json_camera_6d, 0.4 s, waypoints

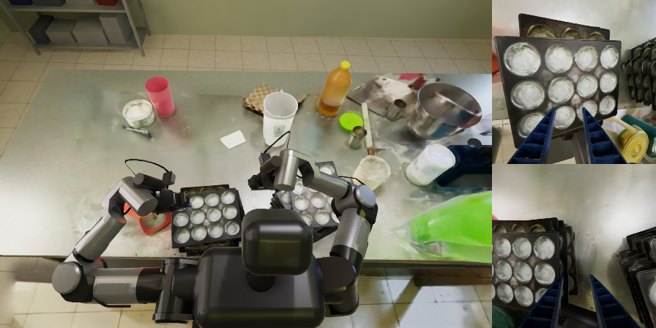R 45 100 1082, -31 29 91, 94 -1 33, 35. L -231 167 1035, 32 24 92, 93 -29 -24, 33. Camera 1243, 2 -52 -85
{"right": {"position": [0.045, 0.100, 1.082], "rotation": [-0.105, -0.958, 0.266, 0.944, -0.011, 0.330], "gripper": 0.035}, "left": {"position": [-0.231, 0.167, 1.035], "rotation": [-0.205, -0.925, 0.319, 0.926, -0.289, -0.244], "gripper": 0.033}}

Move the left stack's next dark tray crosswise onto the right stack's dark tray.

{"right": {"position": [-0.029, 0.157, 1.115], "rotation": [-0.098, -0.954, 0.284, 0.945, 0.000, 0.326], "gripper": 0.036}, "left": {"position": [-0.325, 0.202, 1.075], "rotation": [-0.239, -0.921, 0.308, 0.921, -0.316, -0.228], "gripper": 0.034}}
